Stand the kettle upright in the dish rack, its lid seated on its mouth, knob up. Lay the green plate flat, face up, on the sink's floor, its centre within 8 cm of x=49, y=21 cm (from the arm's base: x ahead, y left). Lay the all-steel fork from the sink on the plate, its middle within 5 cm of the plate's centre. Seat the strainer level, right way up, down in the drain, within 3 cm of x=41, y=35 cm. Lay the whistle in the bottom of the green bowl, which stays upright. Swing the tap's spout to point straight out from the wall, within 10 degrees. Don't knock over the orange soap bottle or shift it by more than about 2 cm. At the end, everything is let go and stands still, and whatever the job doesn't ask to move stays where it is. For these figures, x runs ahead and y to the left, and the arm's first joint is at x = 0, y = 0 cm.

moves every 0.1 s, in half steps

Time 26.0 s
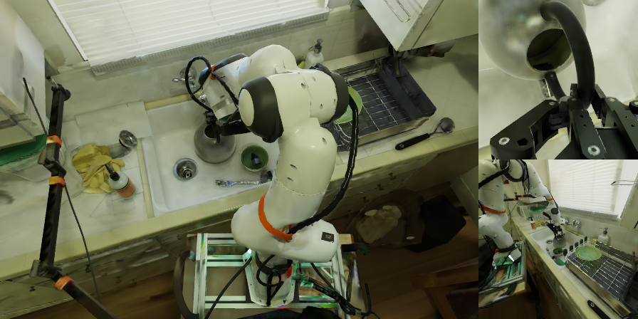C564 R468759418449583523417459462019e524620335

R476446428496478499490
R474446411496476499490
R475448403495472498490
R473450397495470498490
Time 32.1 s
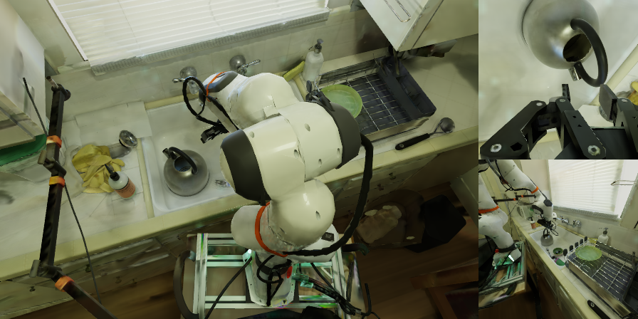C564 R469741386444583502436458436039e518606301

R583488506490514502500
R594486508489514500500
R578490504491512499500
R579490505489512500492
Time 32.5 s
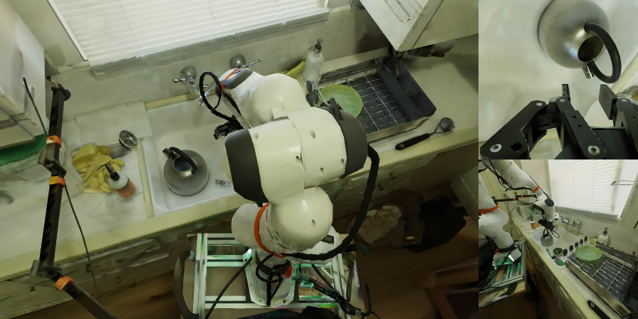C564 R481740389444583505431457441038e519605299

R582490504490512502492
R592488507490514502494
R579490505490512502500
R579490507490512502500
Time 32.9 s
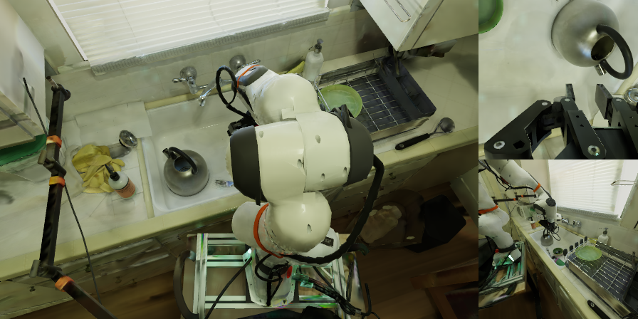C564 R493738391445583507427456447031e521605298

R582488509489512500500
R590486514489512500500
R574486511492510501500
R578486514492510503496
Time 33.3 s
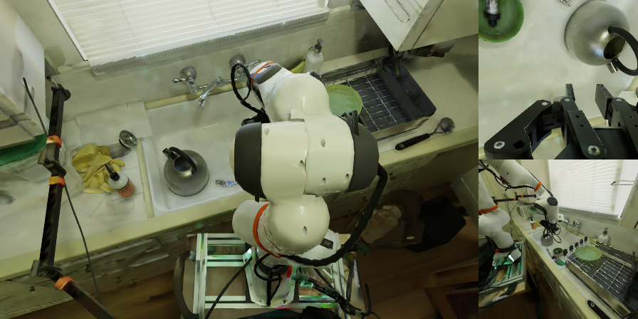C564 R503737392446584509424456452031e522605297

R582486515491510503500
R592486520490512502500
R576488517490510502500
R579490518490510502500
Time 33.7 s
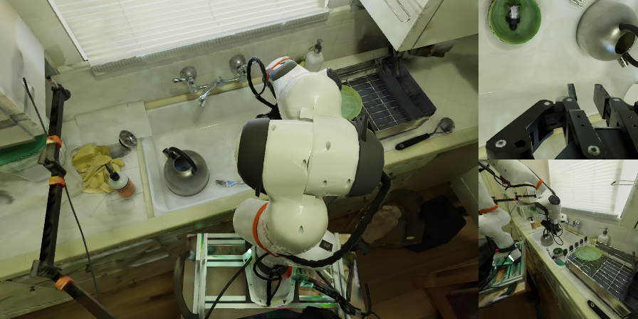C564 R516734395447584512421457457027e524605297

R583494519490510502500
R593494521488510502500
R579498518489508504500
R582500519489508504500
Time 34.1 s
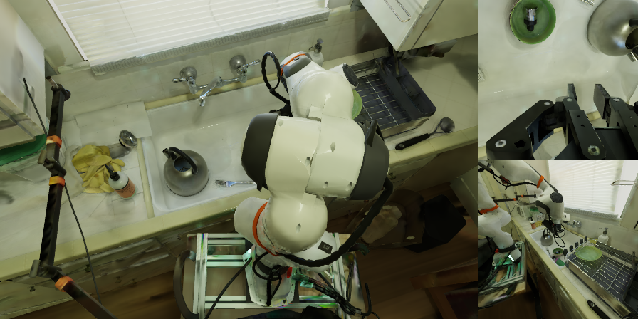C564 R527731397449585514418457462027e526605298

R587502522489510504500
R597502522488510502500
R582504519489508504500
R585504518489508504500
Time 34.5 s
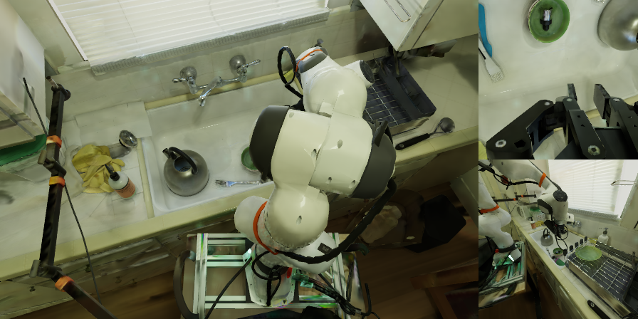C564 R538729400450585516416457466027e529605301

R589504521488508502500
R599502521488510502500
R583504519488508502500
R587504517489508504500
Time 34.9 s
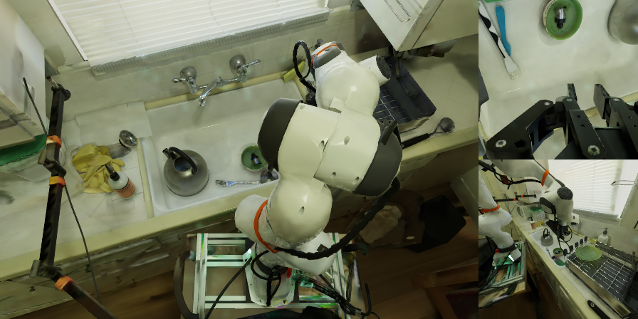C564 R548727403451585517415457471027e532606303

R592506518488508502500
R603504520488510502500
R586508515488508502500
R591508516489510504500
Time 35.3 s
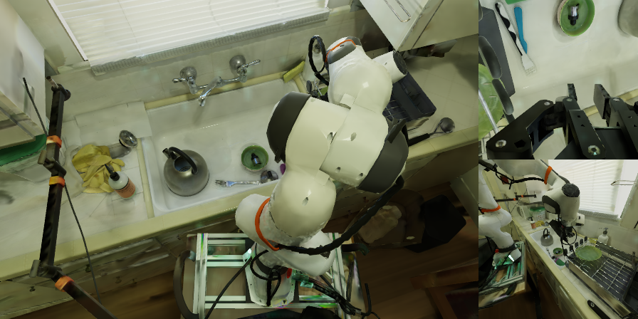C564 R559725405453586519413457475027e536607306

R593510517489510504500
R605508519488512502500
R588510515488508502500
R592516513486510503500
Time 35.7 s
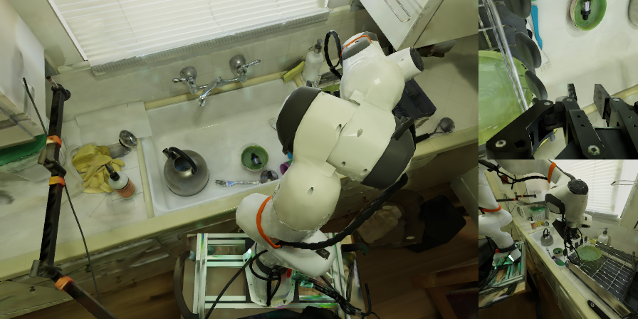C564 R572723409454586521411458481027e540609310

R597520516486514503500
R608522516486516503500
R590524512487512505500
R591530511487514505500
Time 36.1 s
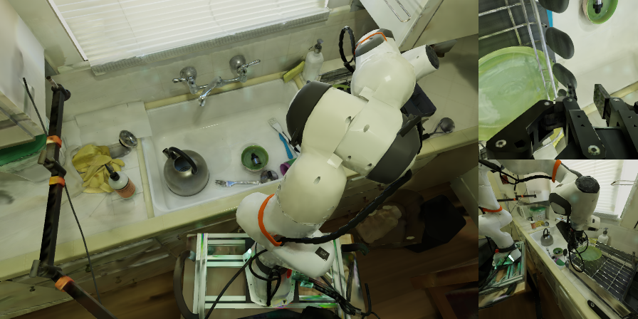C564 R583723412456587523410457489027e545611313

R597534514485518505500
R607538514484522504500
R589536510484518504500
R593540509484520504500
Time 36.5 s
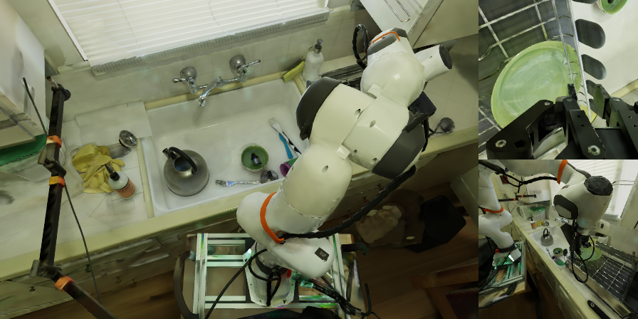C564 R594725414458587525410457499027e550614318

R595544510485522505500
R602548512484524504500
R590546508487520505500
R583546506487520505500
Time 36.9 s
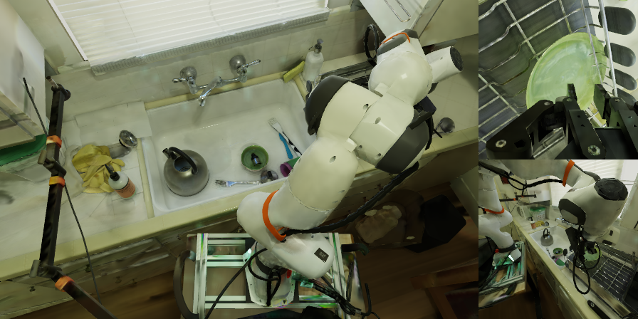C564 R604727416461588527410457509027e554617321

R574544505487518505500
R568542505487518505500
R562538505489514504500
R554538502489512504500
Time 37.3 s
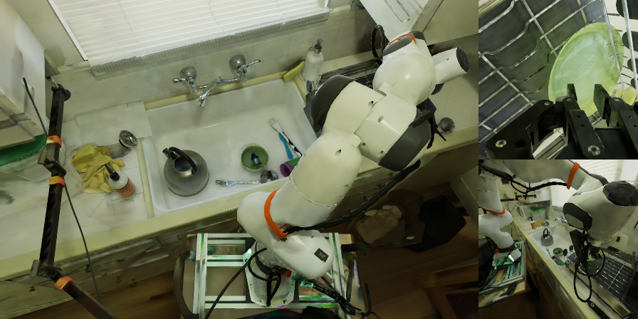C564 R612730418463589528412457518027e558621325

R549536499491510505500
R544534497491510505500
R543534495491508505500
R541532496491508505500
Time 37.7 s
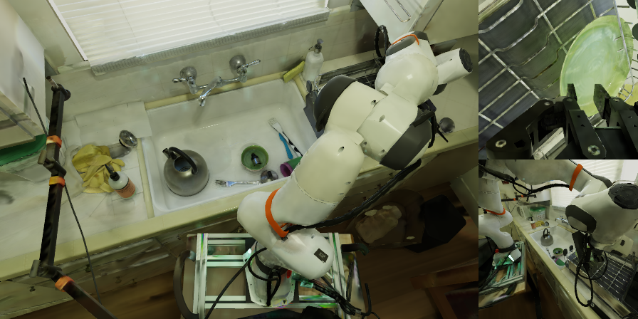C564 R616731419464589528412457522027e560623326

R538532495491508505500
R534532494491506505500
R527530492493504505500
R522528490493504505500
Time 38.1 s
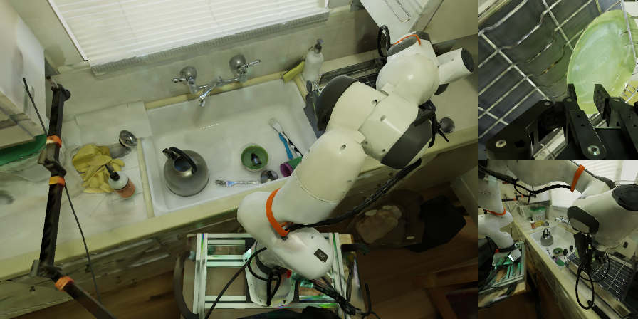C564 R618732420465589529413457524027e561624327

R519526489493504505500
R519526489493502505500
R519526489493502505500
R517524489493502505500
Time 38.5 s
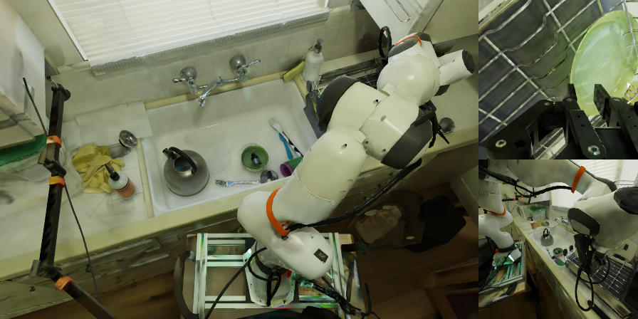C564 R619733420464589528414457526027e562625328

R514518493
R508510497
hold
R498496501
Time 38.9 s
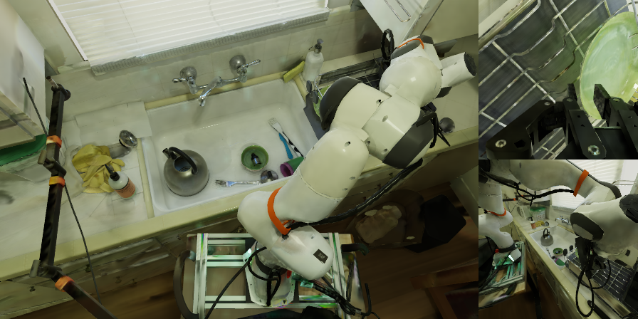C564 R621736419463589526414456527027e564627329

R497494499
R496496499
R495498498
R495498498
R495498498
R495498498
R495498498
R495498498
R486524507
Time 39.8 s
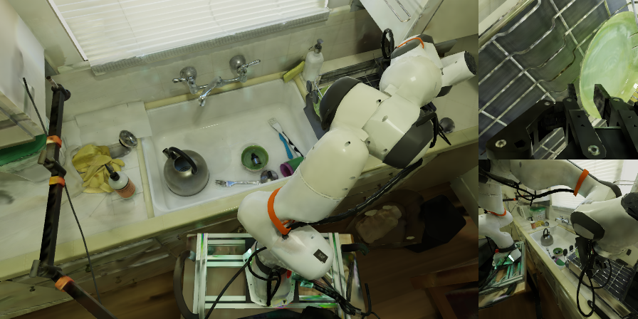C564 R621735419463589526414456527027e564627329

R476550515496500501500
R473560520
R480566522
R489562521
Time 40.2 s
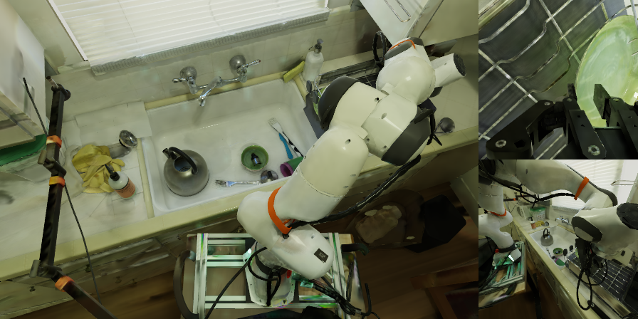C564 R616741421461589523415455527027e564629331

R494556519
R501540515
R507526512
R509516512504504499473
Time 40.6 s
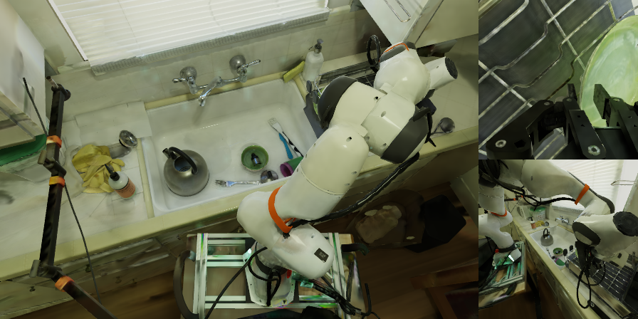C564 R615746421461589522414456527026e564631333

R510510511504504499473
R510510511504504499475
R510510511504504499484
R508510510504504499493
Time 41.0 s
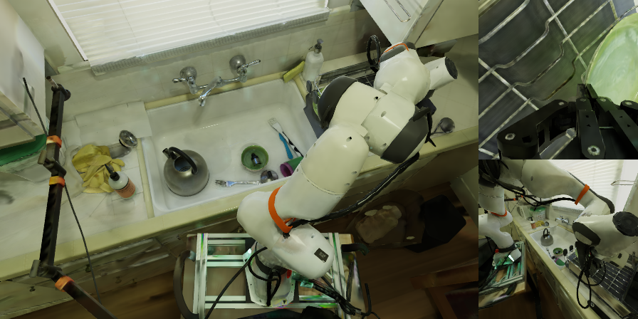C564 R615746422461589523414456527005e564631333

R505510509502502499495
R505508507502502499495
R504506505502500499495
R504504505
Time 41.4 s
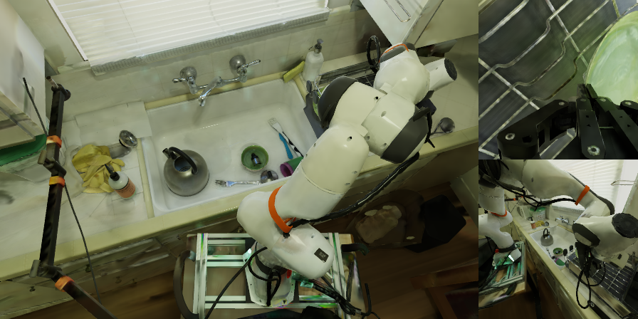C564 R615747422462589524415456528004e565631333

R503504503
R503504503
R503504503
R503504503
R503502503
R505488502
R509472501
R520462501
R527454499
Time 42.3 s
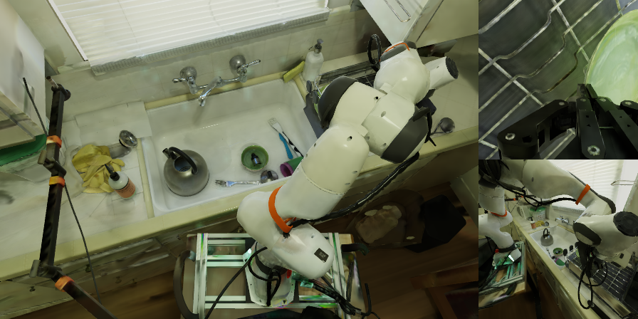C564 R617745424463589525414457527004e565631333

R542454493
R550458486
R555456482496498506496
R556454479494498506496
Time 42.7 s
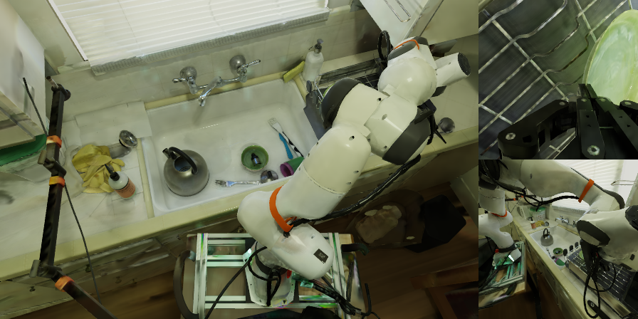C564 R625741425464589528414457528003e567633333

R537416480493496505496
R519378482493496505496
R504346482491496503497
R494326477491498503497
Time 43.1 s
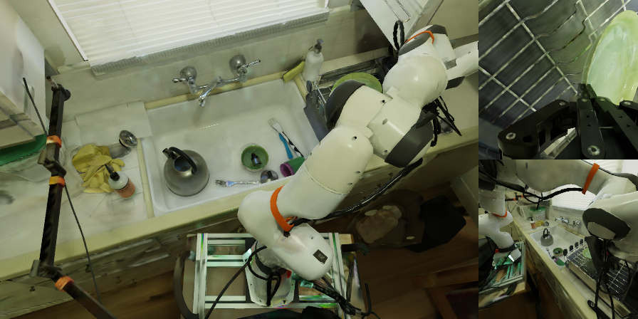C564 R630731426464589528414456526003e568634333

R487362471489500504497
R488408466489500504497
R486452462489500504497
R486478462489500504497
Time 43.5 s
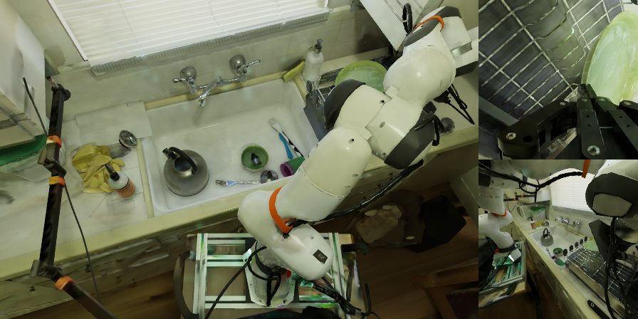C564 R630716427464589529413457525003e567630330

R486484462489500504497
R486482462489500504497
R488480468491500503497
R490480478494502502497
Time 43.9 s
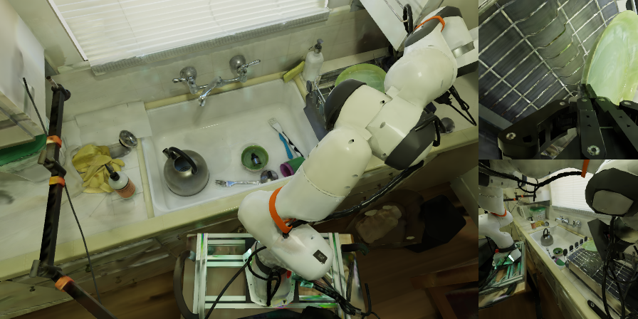C564 R629715424462589525414456527003e567630330

R493484488
R494492494
R494500496
R495506498
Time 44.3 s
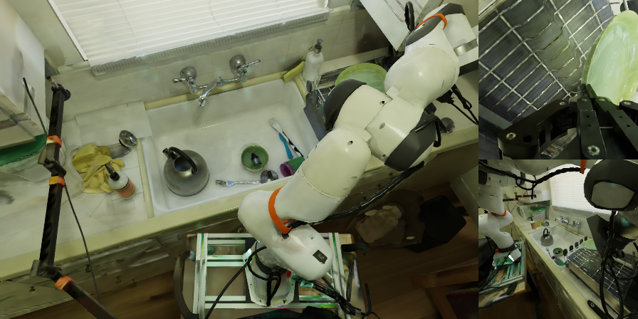C564 R629713423462589524414456528003e566629329

R497506499
R499504503
R501500504
R502500506
R502498506
R502500506
R502500506
R502502506
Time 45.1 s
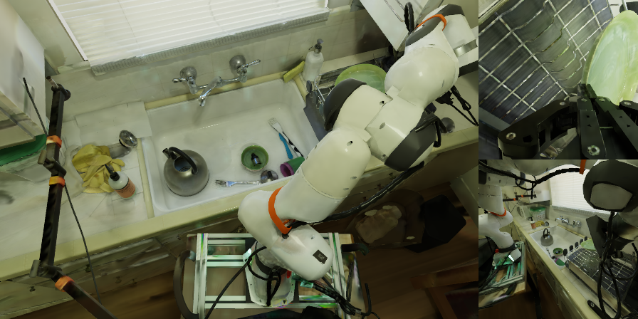C564 R628714422462589524415456528003e566628329

R501502504
R501502504
hold
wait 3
R470502494499496504497
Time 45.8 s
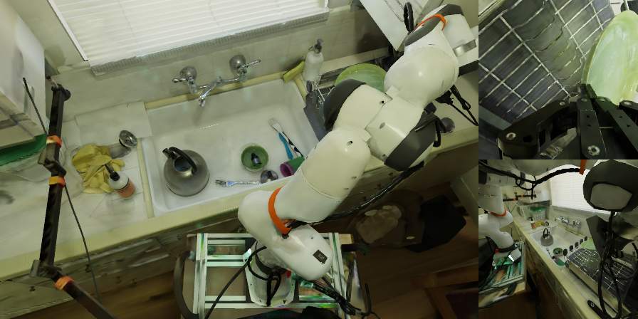C564 R628714423462589524414456528003e565628329

R441504485498492507497
R415504478500488511497
R425498476499490509497
R420494472501488508497
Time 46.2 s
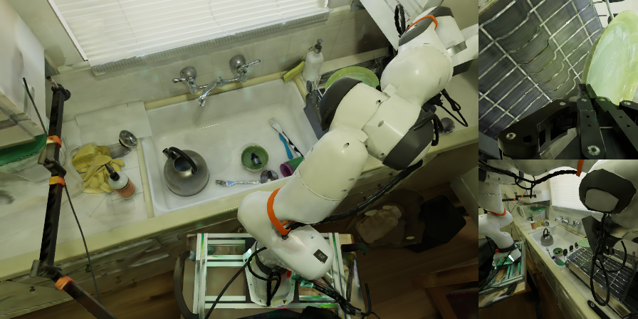C564 R619716421458588521415454525003e563625328

R416494469502488510497
R404494465502488510497
R421494471502490510497
R418496474502490510497
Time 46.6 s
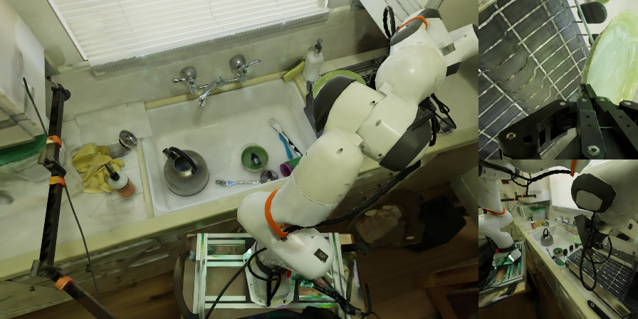C564 R608716418454587518416451521003e558621325

R415500476503490509497
R406504475503490509497
R425502482503492508497
R425504487505494507497
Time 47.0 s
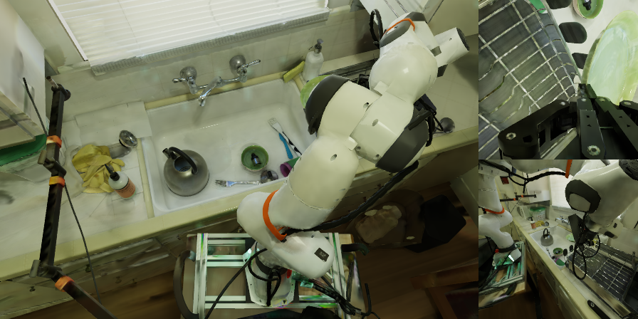C564 R596718414450585514416448518003e554618322

R419508489505492507497
R409514489505492509497
R430508494506494506497
R428514496506494504497
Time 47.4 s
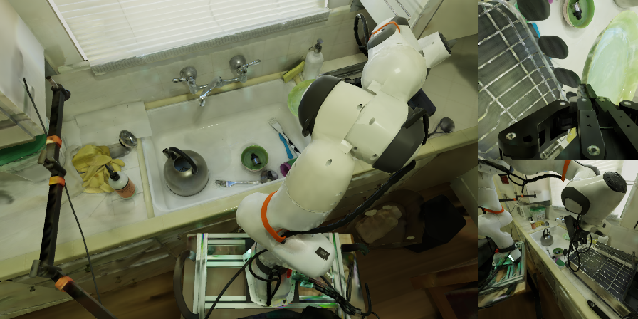C564 R585721413447584511417446514003e551616321

R427516497506494504497
R415524499506494504497
R432516501506496504497
R430520502506496504497
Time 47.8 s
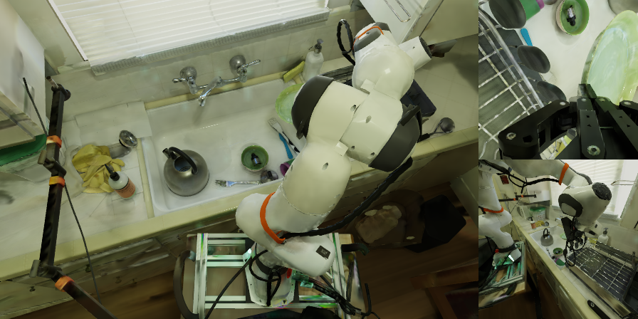C564 R574726412447584508417446511003e548614320

R429524504506496504497
R421530505506496504497
R436522506505496502497
R433524508505496502497
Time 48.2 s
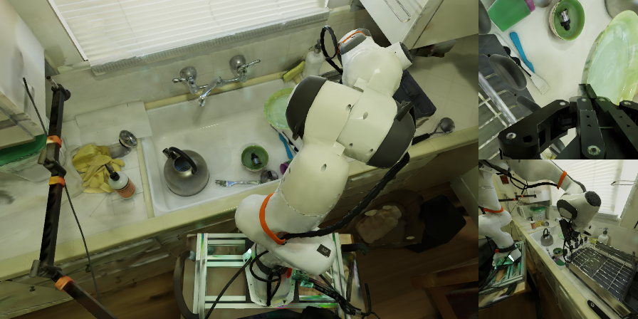C564 R564732412446584507416446509003e545614320

R428524507507496502497
R420530508507496502497
R434522507505496502497
R433524508505496502497
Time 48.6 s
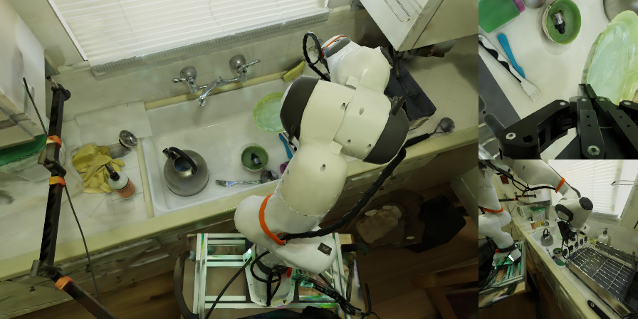C564 R554737412447584505416446506003e543614321

R431524508506496504497
R422532509506496504497
R437524508506496504497
R436528511505496502497
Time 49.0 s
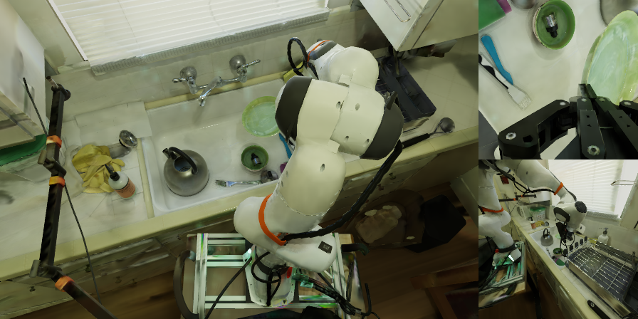C564 R545742412446584504416446504003e541614322

R433534514503496503497
R423540515504494505497
R438534516504496505497
R437542519504496505497
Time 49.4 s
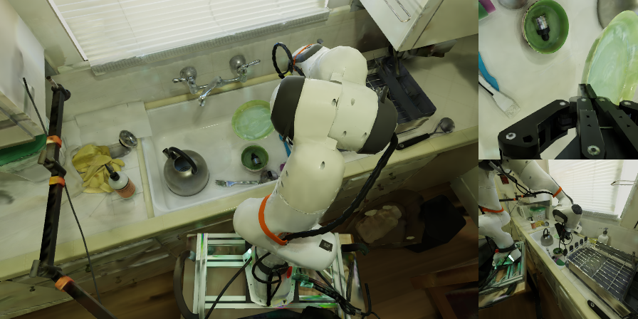C564 R534747412447585502415447500003e539614324

R437548521502496506497
R429556522503494508497
R444546521503496508497
R444552522503494508497
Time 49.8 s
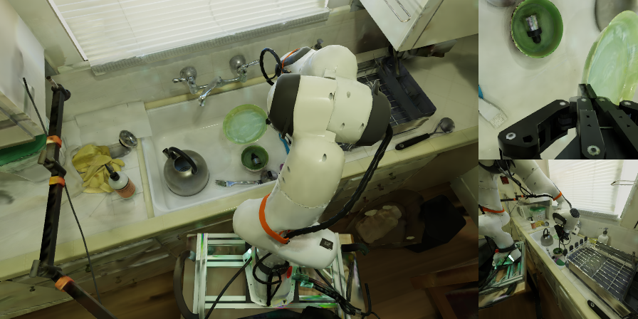C564 R524754412446584500416446498003e538617329

R445556524501494508497
R436564530501494508497
R450550531501496508497
R450556537502494510497
